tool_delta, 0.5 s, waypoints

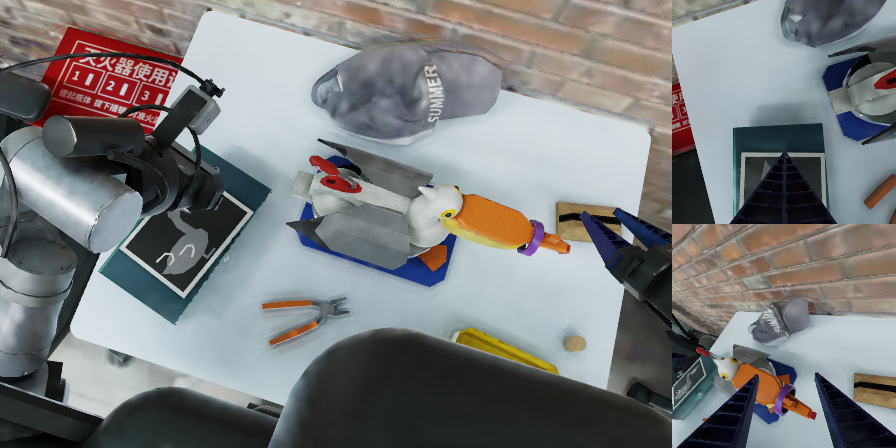R 313 630 178, -41 44 80, 87 45 20, 58. L -167 728 271, 31 86 42, 81 0 -59, 0. Camera 872, 0 97 26, 100 0 0

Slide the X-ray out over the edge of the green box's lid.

R477478475513492509490 L495504499500498501500
